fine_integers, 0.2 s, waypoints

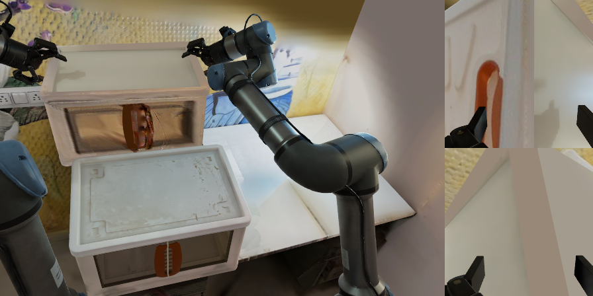R 792 -66 486, 40 70 -60, -4 -64 -77, 88. L 725 356 486, 44 -66 -61, 16 -61 77, 88. Camera -257 15 1043, 73 -17 -66, -12 -99 11
79212,-6582,48638,-22347,2578,-4403,8760,72484,35631,48574,22238,4236,4345,8760

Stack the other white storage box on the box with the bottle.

78901,-6117,53963,-22243,2437,-4345,8760,72541,35246,53944,22154,4171,4344,8760
